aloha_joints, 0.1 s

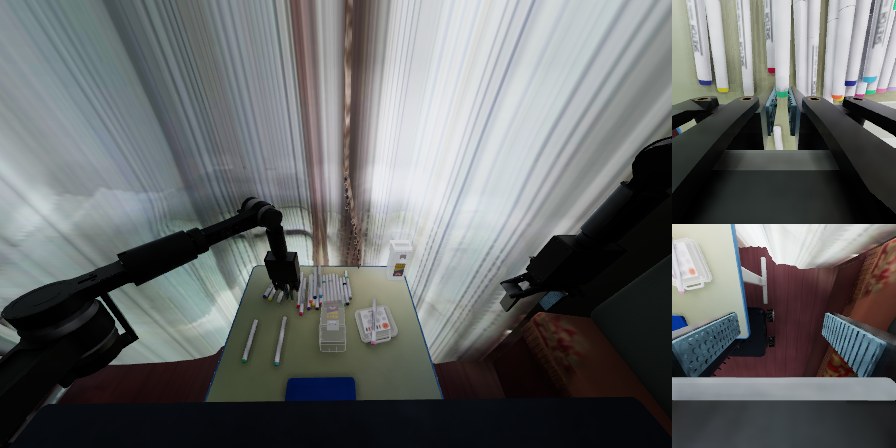R joints 17 6 -112 99 105 28, 372 -430 273, 0 1 -100, 1 -100 -1, 84. L joints 11 82 -45 97 -82 146, 556 170 50, 0 1 -100, -7 -100 -1, 12. Torso joints 243. Base. Camera 108 1 739, 78 0 -63, -1 -100 -1
[0.186, 1.436, -0.794, 1.690, -1.427, 2.544, 0.14, 0.299, 0.099, -1.947, 1.724, 1.830, 0.489, 1.00, 0.243, 0.000, 0.000, 0.000]

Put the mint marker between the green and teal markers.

[0.156, 1.294, -1.035, 1.682, -1.460, 2.439, 0.08, 0.299, 0.099, -1.947, 1.724, 1.830, 0.489, 1.00, 0.243, 0.000, 0.000, -0.004]
